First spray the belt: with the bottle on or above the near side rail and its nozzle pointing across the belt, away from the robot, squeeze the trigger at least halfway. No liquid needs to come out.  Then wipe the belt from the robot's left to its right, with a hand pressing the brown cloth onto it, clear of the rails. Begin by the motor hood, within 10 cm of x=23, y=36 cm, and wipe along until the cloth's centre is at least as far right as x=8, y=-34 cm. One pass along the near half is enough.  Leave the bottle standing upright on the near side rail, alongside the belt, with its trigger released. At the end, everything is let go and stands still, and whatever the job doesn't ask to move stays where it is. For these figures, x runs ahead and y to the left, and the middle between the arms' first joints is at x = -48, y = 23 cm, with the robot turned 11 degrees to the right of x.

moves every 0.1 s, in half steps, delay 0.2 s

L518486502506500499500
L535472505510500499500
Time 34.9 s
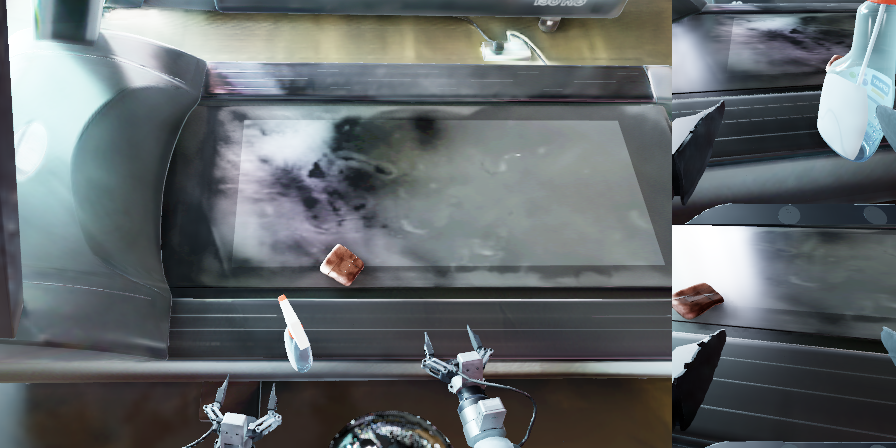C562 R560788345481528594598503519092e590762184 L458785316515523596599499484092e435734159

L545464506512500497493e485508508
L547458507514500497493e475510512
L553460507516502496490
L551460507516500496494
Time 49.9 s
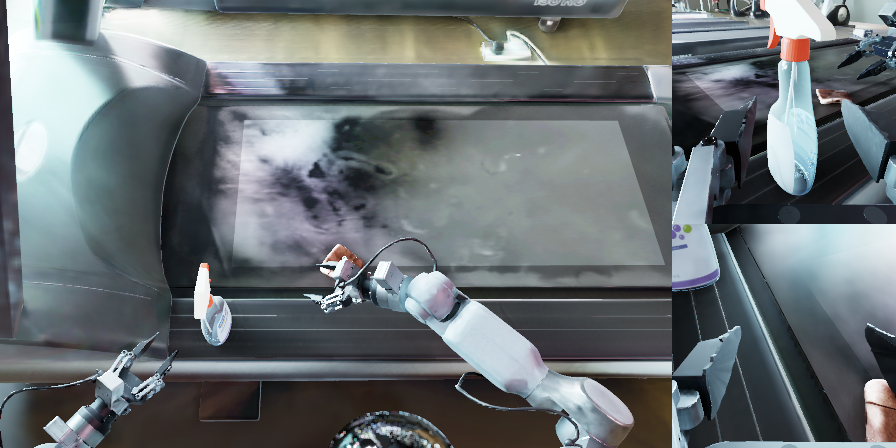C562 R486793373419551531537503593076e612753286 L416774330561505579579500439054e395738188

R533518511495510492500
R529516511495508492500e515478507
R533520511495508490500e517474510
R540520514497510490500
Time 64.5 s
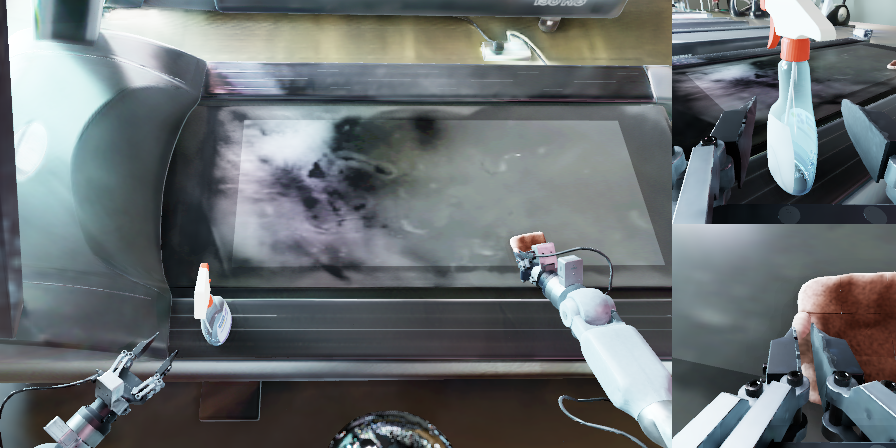C562 R617817404480564574597503523009e640729266 L416774330561505579579500439054e395738188

R502484504502500500523
R504478504502500500517
R504454502502500500522
R500432502502500500514
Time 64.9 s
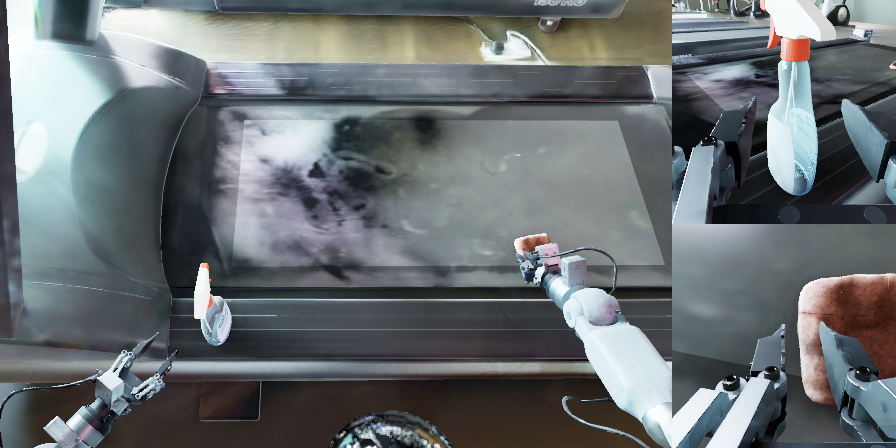C562 R619816402481565574597502523025e641728264 L416774330561505579579500439054e395738188

R501412490502500500516
R497406472502500500511
R497416466504500500511
R493428469504500500506
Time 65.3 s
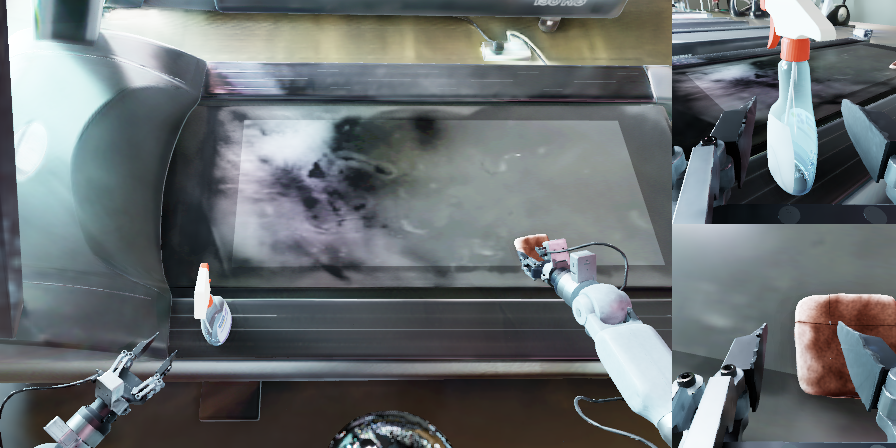C562 R620805399482566573598502522046e644722260 L416774330561505579579500439054e395738188

R492460481
R494478497
R496492502
R500492504
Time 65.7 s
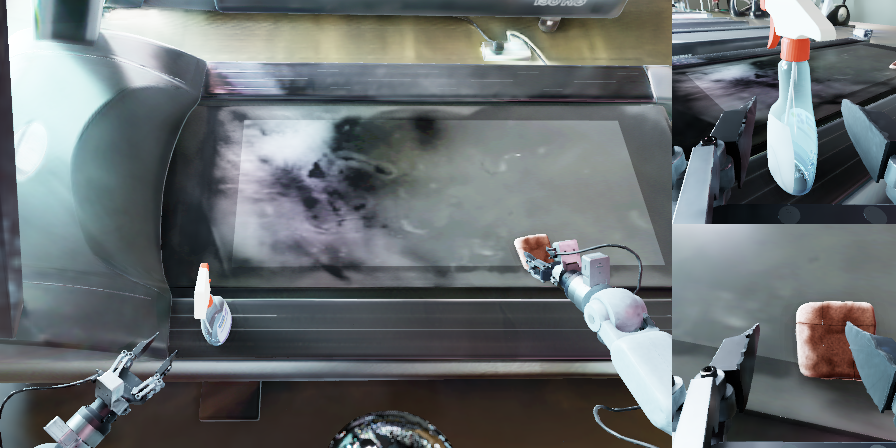C562 R619795394482565574598502522054e647715254 L416774330561505579579500439054e395738188

R500492504
R500492504
R500494502
R500496502
hold
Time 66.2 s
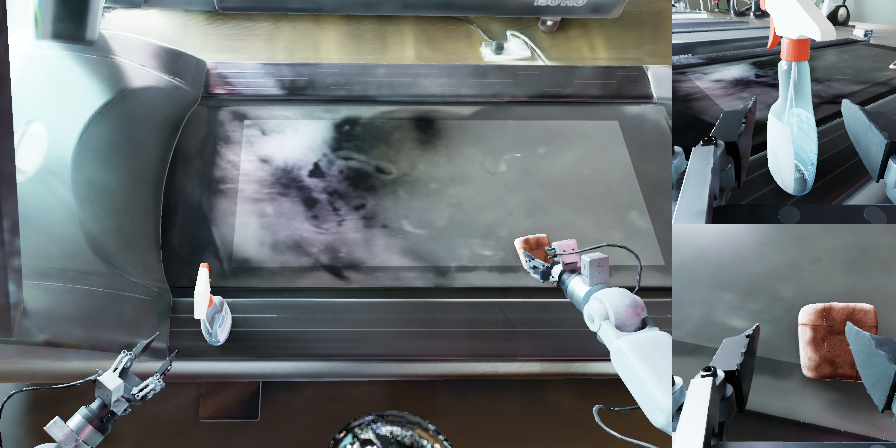C562 R619794394482565574598502522054e647715254 L416774330561505579579500439054e395738188

hold
hold
hold
hold
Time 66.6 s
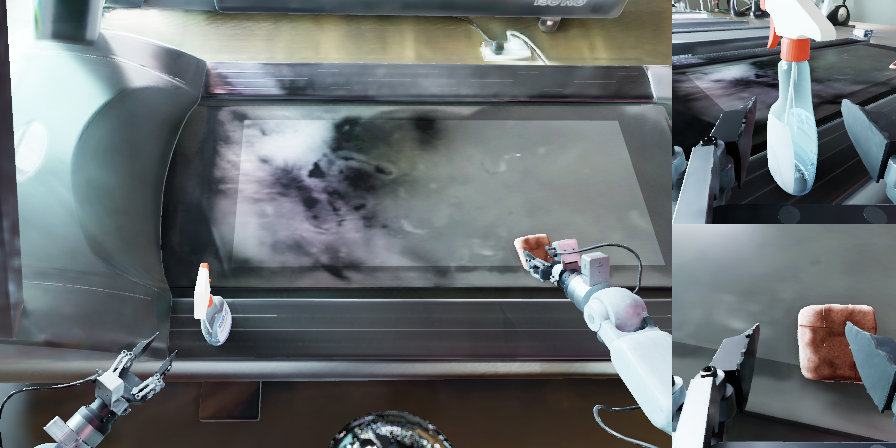C562 R619794394482565574598502522054e647715254 L416774330561505579579500439054e395738188

hold
hold
hold
hold
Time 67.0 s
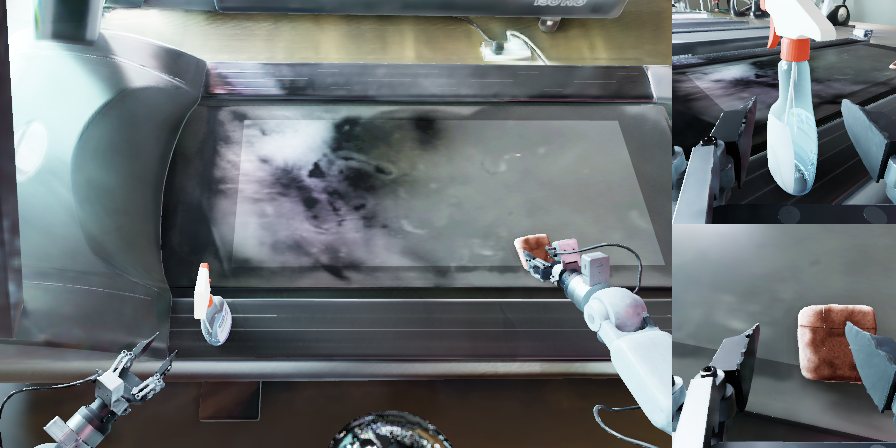C562 R619794394482565574598502522054e647715254 L416774330561505579579500439054e395738188

hold
hold
hold
hold
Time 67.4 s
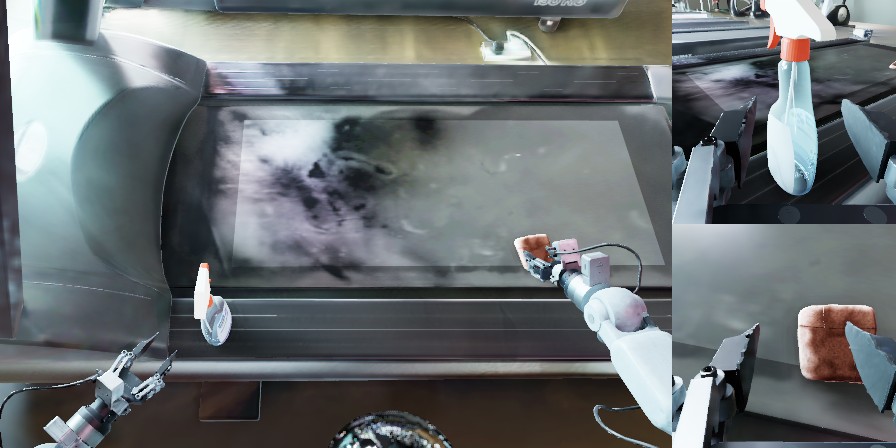C562 R619794394482565574598502522054e647715254 L416774330561505579579500439054e395738188

done
